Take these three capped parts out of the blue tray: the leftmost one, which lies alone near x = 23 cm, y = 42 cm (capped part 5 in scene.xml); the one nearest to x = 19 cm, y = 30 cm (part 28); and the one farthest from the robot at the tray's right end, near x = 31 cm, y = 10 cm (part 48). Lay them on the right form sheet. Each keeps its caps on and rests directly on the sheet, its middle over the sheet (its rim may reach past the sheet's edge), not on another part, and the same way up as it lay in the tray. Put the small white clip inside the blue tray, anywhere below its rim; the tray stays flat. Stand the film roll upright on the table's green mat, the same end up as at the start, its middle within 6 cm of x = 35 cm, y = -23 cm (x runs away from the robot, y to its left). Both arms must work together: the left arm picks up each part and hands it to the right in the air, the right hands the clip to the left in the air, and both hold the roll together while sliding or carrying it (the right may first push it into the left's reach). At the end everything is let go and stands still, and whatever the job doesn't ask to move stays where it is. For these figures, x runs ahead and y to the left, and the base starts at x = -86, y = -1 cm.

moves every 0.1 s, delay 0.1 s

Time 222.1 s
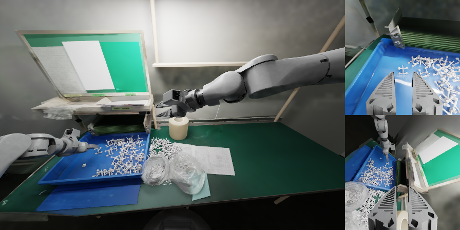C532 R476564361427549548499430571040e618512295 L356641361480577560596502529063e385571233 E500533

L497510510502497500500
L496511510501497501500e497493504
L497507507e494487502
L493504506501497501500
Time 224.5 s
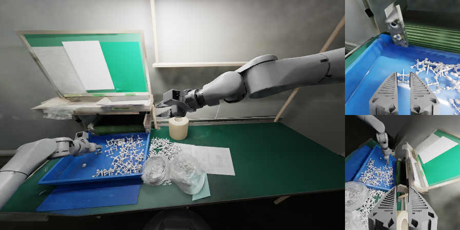C532 R476564361427549548499430571040e618512295 L352654372474575561593502537044e384570241 E500533

L509470499501504501500
L517462499503508503500
L529468496504513505500
L539477494504517505500e493481473
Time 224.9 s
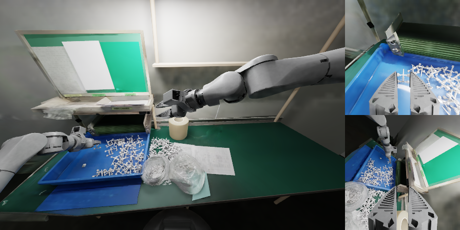C532 R476564361427549548499430571040e618512295 L356640372476572565595504531044e383566237 E500533

L541480493504518506500e494479472
L540480492505518506500
L541480492505518506500
L541481492505518506500
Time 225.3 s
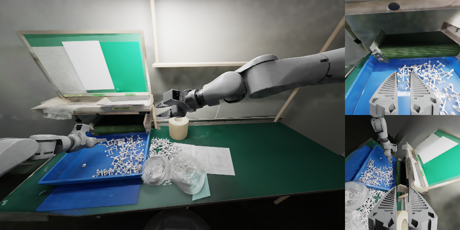C532 R476564361427549548499430571040e618512295 L371629371488565575599510507044e381560226 E500533

L542480493505518505500
L542480493505518505500
L542479493505518506500
L542478493505518506500
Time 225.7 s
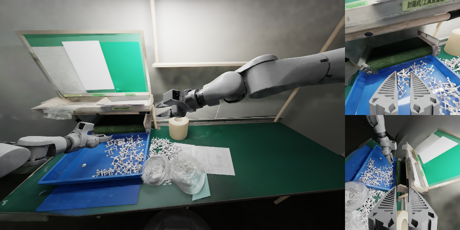C532 R476564361427549548499430571040e618512295 L387619369502559581597519484044e381555219 E500533

L542478494505518505500
L542478494505519505500
L542476494506519505500
L542476495506518506500
